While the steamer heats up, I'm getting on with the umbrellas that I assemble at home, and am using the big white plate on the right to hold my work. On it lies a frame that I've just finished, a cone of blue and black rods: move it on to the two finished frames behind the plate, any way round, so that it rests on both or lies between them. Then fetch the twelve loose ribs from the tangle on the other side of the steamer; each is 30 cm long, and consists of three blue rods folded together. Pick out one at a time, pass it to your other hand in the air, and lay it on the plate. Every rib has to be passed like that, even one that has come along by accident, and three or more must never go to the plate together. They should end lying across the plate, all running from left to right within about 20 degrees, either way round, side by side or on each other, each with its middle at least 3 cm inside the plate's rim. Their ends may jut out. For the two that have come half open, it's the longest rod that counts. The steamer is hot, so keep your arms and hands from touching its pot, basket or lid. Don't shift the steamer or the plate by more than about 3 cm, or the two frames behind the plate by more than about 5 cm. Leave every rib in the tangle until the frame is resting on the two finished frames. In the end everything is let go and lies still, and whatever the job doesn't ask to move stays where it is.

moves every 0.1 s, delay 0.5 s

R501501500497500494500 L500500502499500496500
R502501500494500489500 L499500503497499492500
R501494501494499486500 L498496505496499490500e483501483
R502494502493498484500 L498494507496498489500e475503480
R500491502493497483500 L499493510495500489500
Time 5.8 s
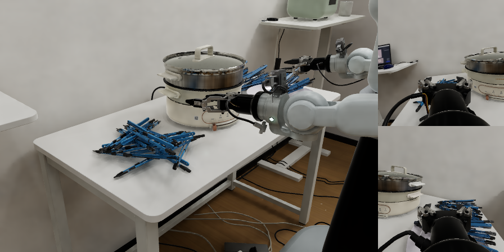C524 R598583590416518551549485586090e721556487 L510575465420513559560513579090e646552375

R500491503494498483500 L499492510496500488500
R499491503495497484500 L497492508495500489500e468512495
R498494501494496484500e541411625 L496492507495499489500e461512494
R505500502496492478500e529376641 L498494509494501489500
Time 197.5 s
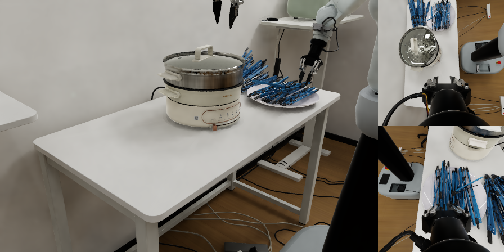C524 R626606600467589470425495566025e688471576 L529530480497597523574518435043e560411390

R500500497 L498500501
R500500498
hold
hold
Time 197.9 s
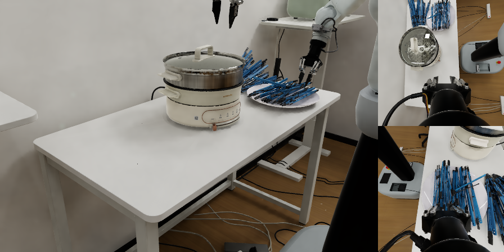C524 R626606600467589469425495566025e688472576 L529530480497597523574518435043e560411390

hold
hold
R500500500500500500521
R500500500500500500521
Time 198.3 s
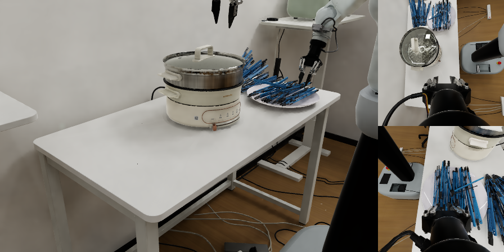C524 R626606599467589469425495566025e688472576 L528530480497597524574518435043e560412389

R500500500500500500518
R500500500500500500506
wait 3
R499485497
R497471495
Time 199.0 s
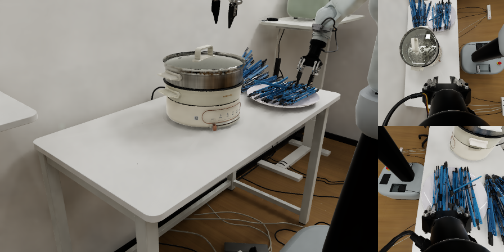C524 R626606599467589469425495566044e689472576 L528530480497597524574518435043e560412389

R507458507
R521453519
R529453527
R528452528e541501485
R528452528e539506485
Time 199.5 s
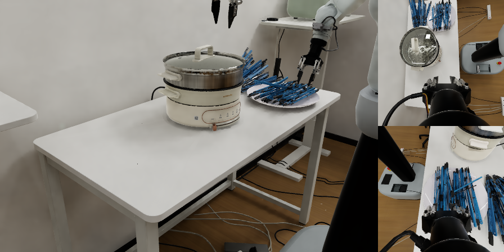C524 R626602598468589468425496566044e692470575 L528530480497597524574518435043e560412389

R525452529501502503500
R514470519
R502488510
hold
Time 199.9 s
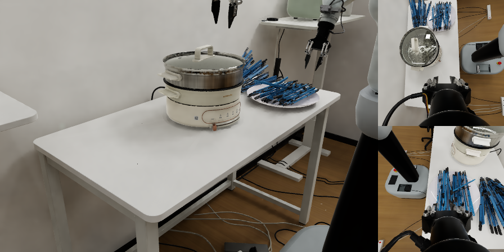C524 R637584605470589467424498564044e704466571 L528530480497597524574518435043e560412389

hold
hold
hold
hold
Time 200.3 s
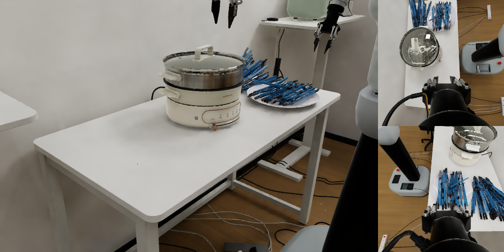C524 R644572612467589469425495566044e713467567 L528530480497597524574518435043e560412389

hold
hold
hold
hold
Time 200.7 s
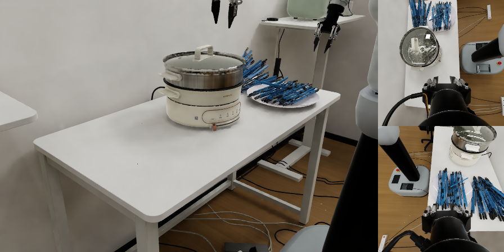C524 R643572612467589469425495566044e713467567 L528530480497597524574518435043e560412389

hold
hold
hold
hold
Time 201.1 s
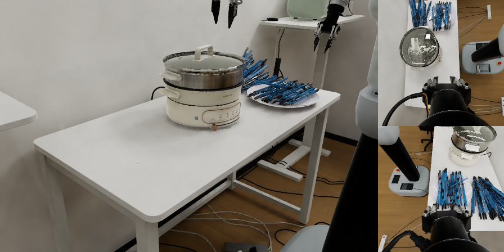C524 R644572612467589469425495566044e713467567 L528530480497597524574518435043e560412389

done
